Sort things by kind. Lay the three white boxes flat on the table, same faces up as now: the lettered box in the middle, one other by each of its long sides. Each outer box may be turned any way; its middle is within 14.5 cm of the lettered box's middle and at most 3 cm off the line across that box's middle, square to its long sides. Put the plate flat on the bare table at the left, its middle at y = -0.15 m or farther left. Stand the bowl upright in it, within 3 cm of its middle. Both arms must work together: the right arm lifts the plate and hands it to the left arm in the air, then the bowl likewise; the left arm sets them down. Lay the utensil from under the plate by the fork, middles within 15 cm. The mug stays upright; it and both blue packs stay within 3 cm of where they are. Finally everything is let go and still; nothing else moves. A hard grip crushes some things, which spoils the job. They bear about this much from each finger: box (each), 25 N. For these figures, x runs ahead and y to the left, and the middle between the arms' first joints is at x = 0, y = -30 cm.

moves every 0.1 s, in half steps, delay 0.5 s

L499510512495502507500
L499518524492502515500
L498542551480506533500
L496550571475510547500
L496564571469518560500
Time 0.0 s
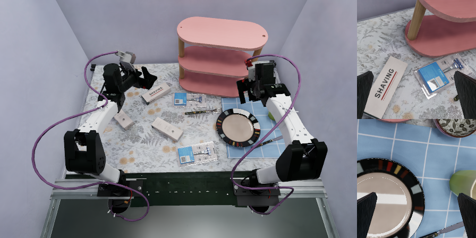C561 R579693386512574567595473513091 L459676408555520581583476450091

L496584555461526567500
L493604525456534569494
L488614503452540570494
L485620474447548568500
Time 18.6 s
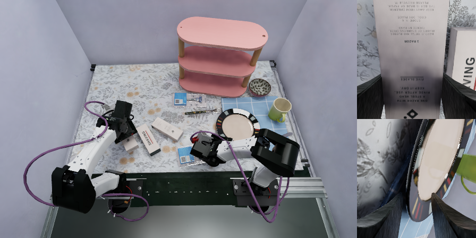C561 R555732348538552576527415545031 L430720349476589540586500551055

L495486513508494503500
L495486513508494503500
L495486513508494503500
L497486510508496503500
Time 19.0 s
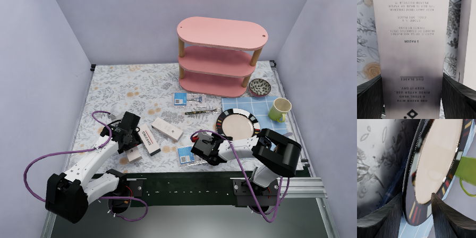C561 R555732349537552577527415545031 L433725340477590537588503548055

L499488510506498501500
L501488508
L501490508
L503490508
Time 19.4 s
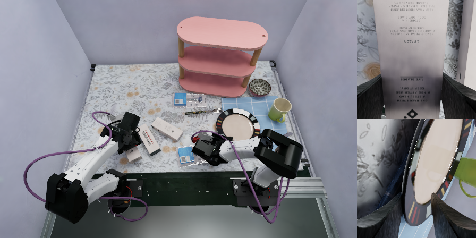C561 R555732349536552577526415545031 L433725340476590537587503549055

L503492506
L503494506
hold
hold
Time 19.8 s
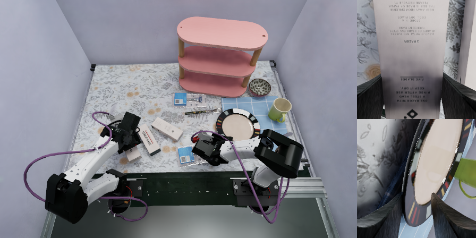C561 R555732349536552577526415545031 L432725340474589538586503550055

hold
L500512500
L500526498
R502500500500500500470 L498550498500498500500
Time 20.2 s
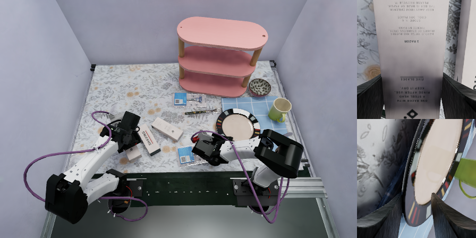C561 R555732349536552577526415545031 L433724341475588539586502550055

R502500500500500500469 L497576492
R502498500502500500479 L494580487494498503500
R500498500502500500491 L495568489
R500498500502500500491 L498542496
R500498502502500500491 L498530496
L495524491
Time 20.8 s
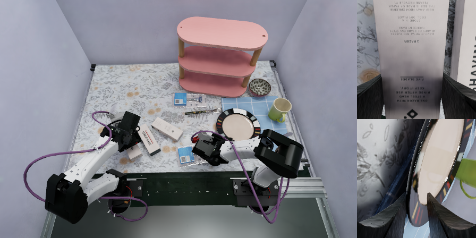C561 R555732349536553577527415546021 L433724343476587542586500550055

R500496500 L492524487
R500484500507500495491 L492526483492498503519
R498472500511500493491 L492526481492498503519
R498450498519498488491 L492512481492498503516
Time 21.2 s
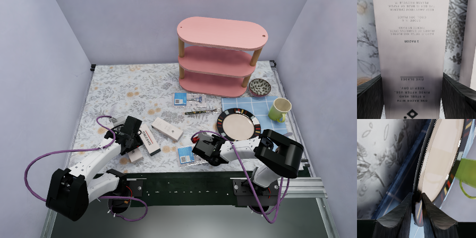C561 R555732349536553577526415546010 L433732342475588541586501551055

R494432497522498485492 L494492487
R481412494527494487493 L499444494498500498500
R473396491527490487494 L504404496500502496500
R461384496531482486495 L527366509505506473493
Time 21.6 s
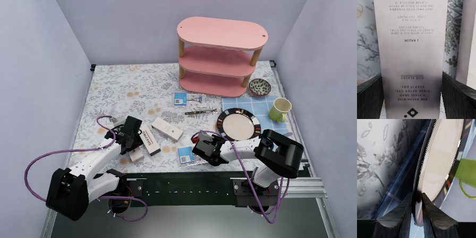C561 R555732349536552578526415545009 L433733343475587542586500551065

R456368503534476484495 L548356511507514453493
R442364519536468482495 L575378502502522429486
R431360534540462479495 L598398493500534413491
R419362546542456479495 L620412494503542401484
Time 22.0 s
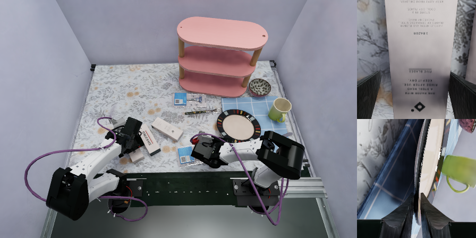C561 R555727348537546581521411541006 L432734341474588539586503551073

R407366551542454483495 L633412501508546392490
R397378550543452485495 L631404521515546388489
R391390549539452488495 L628394544525546384500
R375414551536446494495 L610398566526544390500
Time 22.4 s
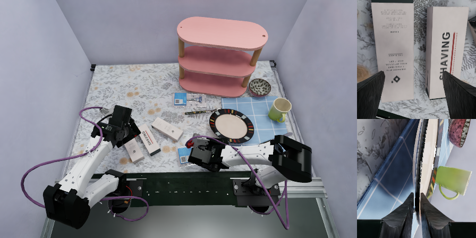C561 R547719345525546585520411541006 L436713346488587548584483551065

R359432550530440503495 L595408578526542394500
R359456548527440507495 L582430567523536417500
R364470546525442509495 L571444554523530437500
R393464534522458516495 L554450528522524459500
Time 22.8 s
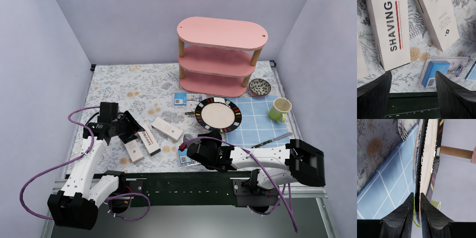C561 R532706351501536593503407536006 L451703348536580548571443541047

R419448527523470522495 L538454512519518474500
R442428521523484528495 L528462497514516482500
R458420519522492532495 L521472490509514487500
R468424518522498530494 L519478486507514487500
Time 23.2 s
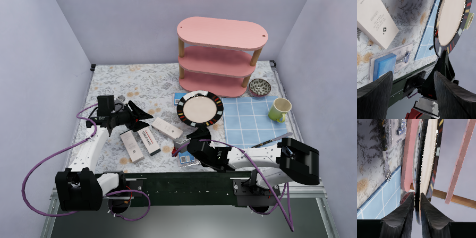C561 R516706357477532592487405530006 L462697360570555546545417532046

R472430517519500528495 L518482484505514489500
R474430517519500528494 L516484482505514489500
R474432517517500528495 L514484484503514492500
R476434515517500528495 L511488487503510494500
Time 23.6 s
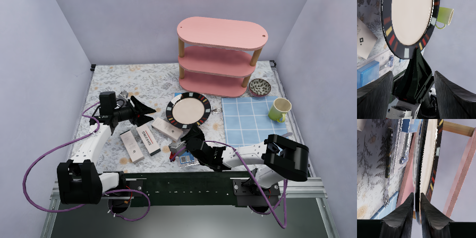C561 R508710358464533587478406527006 L465693365576545548537411525046

R477440513515500528494 L507492491502506496500
R477446511513500527494 L504494496
R481452508511502523494
R485460508508502519495
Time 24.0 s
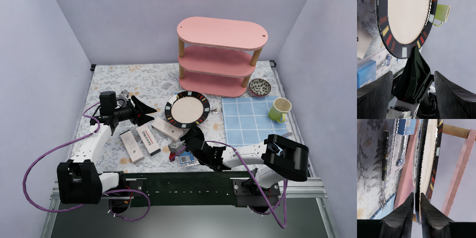C561 R507708359463532587479406525006 L466692364578542546535409523046

R489468505506502515494
R492476503503502512494
R498488502501502508494
hold
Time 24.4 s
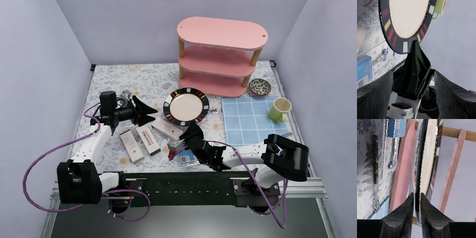C561 R506705360461527588482404522006 L467691363581540544534408521046

hold
hold
hold
hold
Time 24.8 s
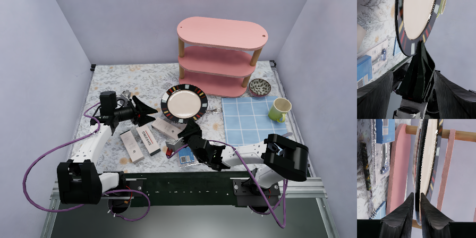C561 R504701361460521589490402519006 L468691363581540543534408521046

hold
hold
hold
hold
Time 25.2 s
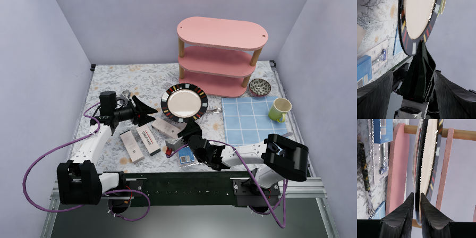C561 R504700361460520589491402518006 L468690363581539544534408521046

hold
L505510506502500500500
L511516509504500498500
L527530521507500493486
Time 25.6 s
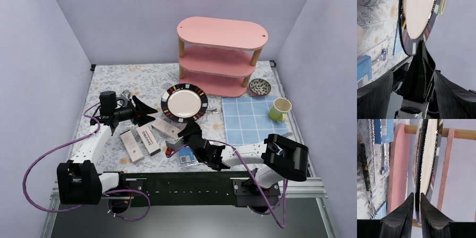C561 R504700361460520589492402519006 L468690363581539544534408521046

L538542534511500489486
L547544545513500488489
L548536553515498488500
L547514555517496492500
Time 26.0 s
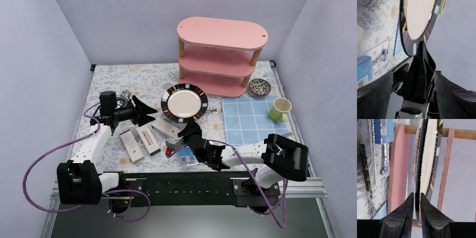C561 R504700361460520589492402519006 L468691363581540544534408521046

L546500553517494494500
L537496544513494494500
L531494539512494497500
L518492532510496497500
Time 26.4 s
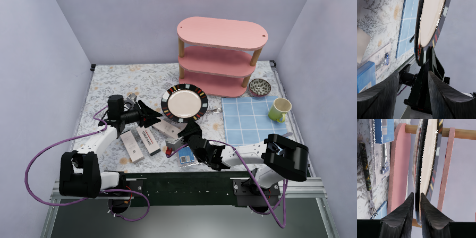C561 R504701361460521589491402519006 L473699365583537542531407521032

L511490527508496497500
L507486523508496497500
L504484520508498497500
L504486518508498497468
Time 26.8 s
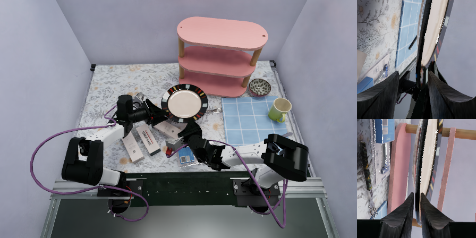C561 R504701361460521589491402519006 L480703369583534543530406517032

L504486516506500497468
L504486516506500497479
R500494500 L501494512506500501493
R498494498 L499494510506498501493
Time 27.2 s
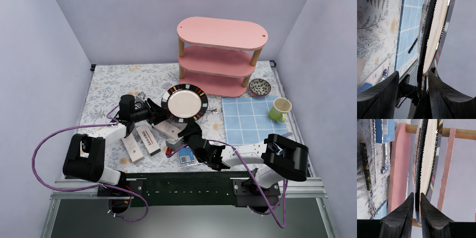C561 R504701361460521589491402519006 L482703371583534545529406517032

R498494496 L497494508506498501493
R498496498 L497496506506498501493
L499496506506500501493
L499496506
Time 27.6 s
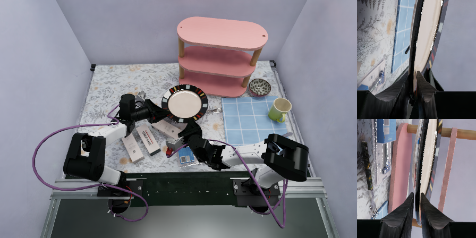C561 R504701361460522589491402520006 L482702372583532545527405517007

L498498504
L498498504
hold
hold
hold
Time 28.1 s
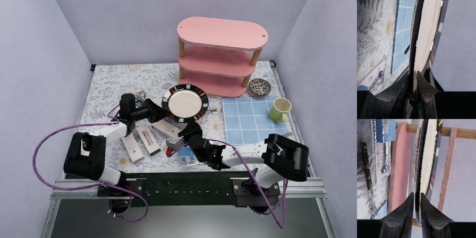C561 R504701361461522589491402520006 L483702372584532544527405516007

hold
L498504502
L498504502
L498504500
L498504500
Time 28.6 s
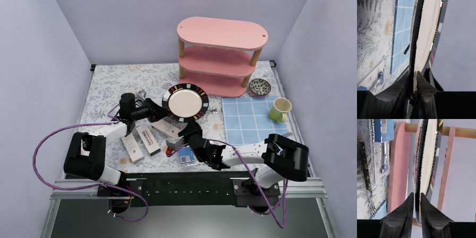C561 R504700361461521590491402519006 L483701372584531545527405515007

L500504500
L500504500
L500504500
L498504500
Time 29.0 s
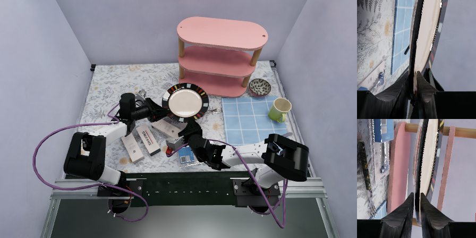C561 R504700361461521590492402519006 L483701372584531545527405514007

R500502498500500498539 L498504500
R500502498500500498539 L498504500
R500502500500500498533
R506510503 L502492496
R506510503 L504488496
R506510503 L504488496
R506510503 L502488496
R506510499 L502488496
R507510495 L502488496
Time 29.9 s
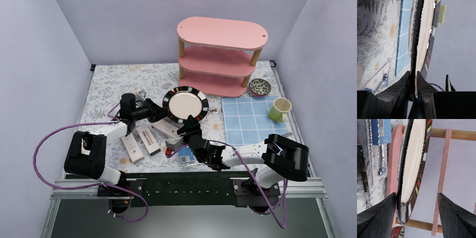C561 R503699360459519589492402518046 L482703373583533545530406515007

R519506470 L504488496
R530502448 L502490498
R556502427494504501500 L487494506502498498494
R576508421490508503500 L470498518502496500494
R611526469480524514500 L434508538502490500494
R635564515465534514500 L405512553500488496494
R656590559452544518500 L389516565499490494494
R661600574444546520500 L387516567501494492494
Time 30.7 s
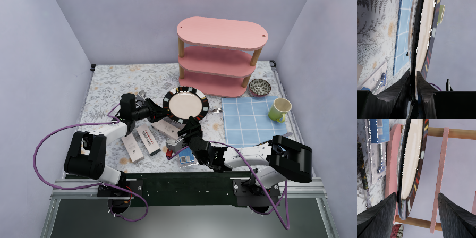C561 R504696357459518589493402517045 L482703373583533545528405516007

R651602567441538527500 L395506566505500489494
R633606557437530531500 L403498563509504487494
R615604551436524536500 L404500561510506485494
R602596549434520542500 L406508559508508485494
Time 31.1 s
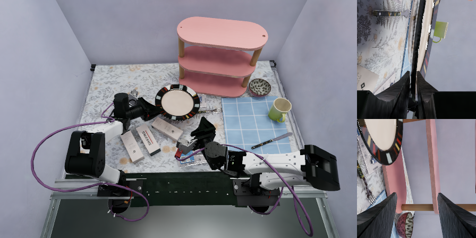C561 R515686351461510591514402517045 L473705378577535553530406518007

R592590548435518548500 L417518552508510485494
R590590548435518552500 L429522544508510485494
R589596552432518558500 L465518524510514485494
R589600556431520564500 L493510507510518485494
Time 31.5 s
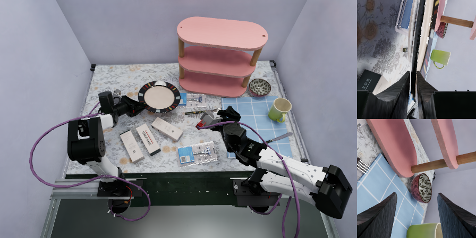C561 R547688367489520597544413523045 L449715393566539564528408527007

R590596562434522570500 L514490496512522485494
R586594567434524574500 L524472495514524484494
R578594568436524576500 L524464495514524484494
R572592566438526576500 L524464495512522483494
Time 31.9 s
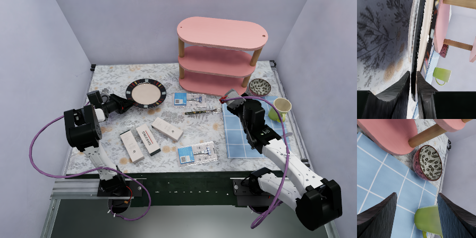C561 R569689379503533594567429523045 L431724403560540569526409531007

R561594559442526573500 L523464493512522483494
R552594552444526571500 L523464493510522483494
R539594546445524569500 L523466493510520483494
R533594541445522567500 L521470490506518485494
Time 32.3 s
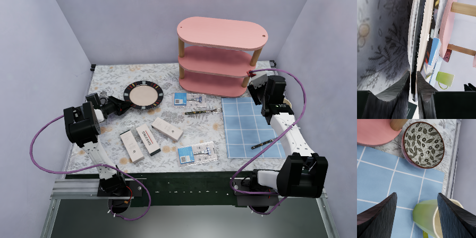C561 R591692394510551586586453518045 L428728404559541569526409531007

R522598532447522562500 L519478486505514487494
R517600524448520560500 L516486484501512488494
R500618504452516554500 L513492486499508492494
R491632489455512549500 L509498491497506494494
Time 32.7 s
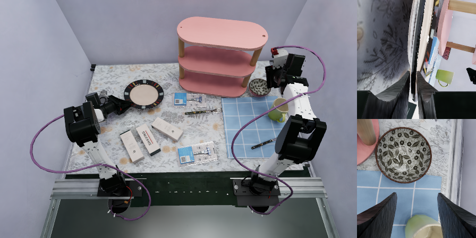C561 R607694409509562578596475509045 L429728404561539569526408529007

R476636468458508541500 L503502494
R468626463464504536500 L502504496
R468602463471502529500 L500506498
R468588463473500527500 L500506498
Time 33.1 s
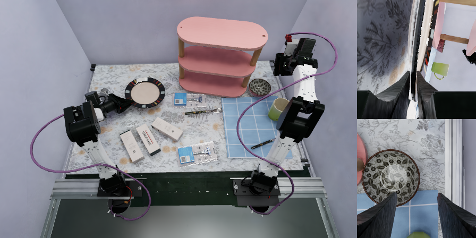C561 R619696424505571571600495498045 L430724404567533567523406523007

R470582465475500525500 L498506498
R470572469477500525500 L498506500
R470572469477500525500 L498504500
R470572469477500525500
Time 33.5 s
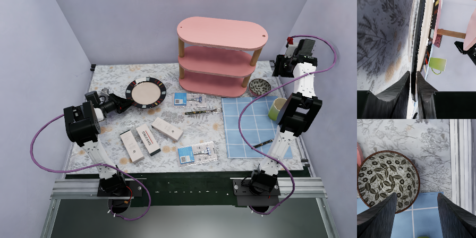C561 R620704426502576565600503494045 L431723403569531565522405522007

R474570469476500523500
R479564472478500519500
R487544477483500512500
R494516487493500505500
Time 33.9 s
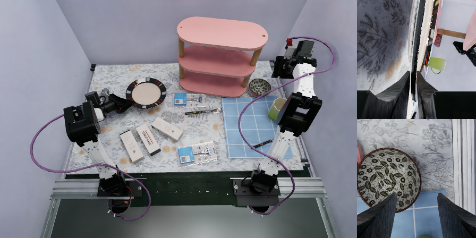C561 R620706425501577564600504493045 L432723403569532565521405524007

R500494496
R502486502
R502486502
R502486502
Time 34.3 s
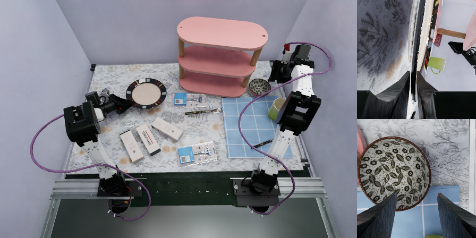C561 R617713423495581559599511493045 L432724403569532565521405524007

R502486502
R502484504
R502484504
R502484504
R502484504
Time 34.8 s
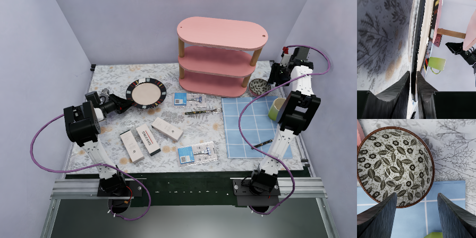C561 R616717421492583555599514492045 L432723403569532565521405524007

R502484504
R502486504
R502490504
R502496504
R502502502
R502504502
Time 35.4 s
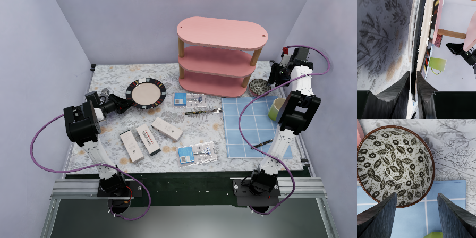C561 R616717421492583554599514492045 L431724403569532565522405524007

R502504500
R505516506 L500510500496500504494
R507528509 L500518500493500507494
R512556519498500500490 L500538500487500512494
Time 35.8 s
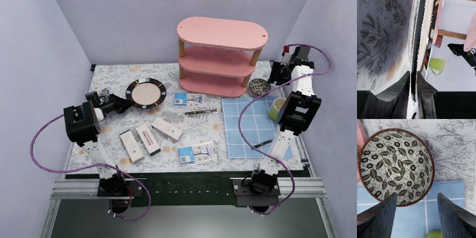C561 R616714421493582556599514492045 L431724403569532565522405524007

R517586526498500500490 L502554496481500514494
R517606526496500500492 L505564493483500512494
R517624522492500503500 L509566489485500508494
R514618515490500503500 L511554489489502505494
R512598513494500503500 L511546491492502503494
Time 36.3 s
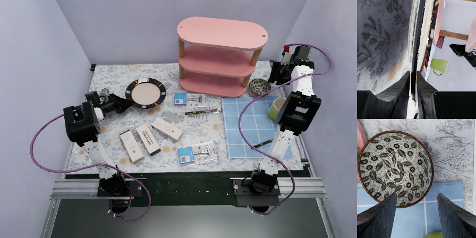C561 R616714422493582557599513493043 L431724404568534565524406524007

R509572511 L511542489492502503494
R507558507 L511540489490502503494
R507548505 L511536487490500503514
R504548502494498503500 L510536485488500503507
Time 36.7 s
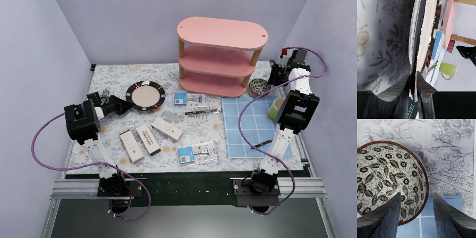C561 R618721425494581558599513493035 L430730404566540564528408529006

R504550498492498503500 L508532483488500503510
R502550496490498503500 L506530481486498502500
R502550496490498503500 L495520470486498502507
R502544496492500503500 L481512458486498500505
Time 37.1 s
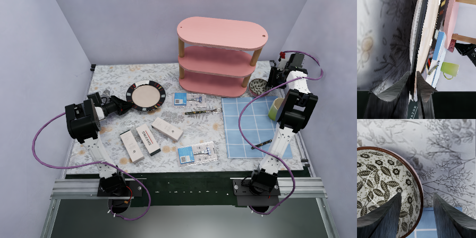C561 R619728427494581559599513493035 L430732405566539564529408527006

R500524498496500502466 L463502438486498500508
R500500502500500500466 L449488423488498499505
R502488504502500500477 L449456419490498501500
R507502493498502496490 L464440416488500501500
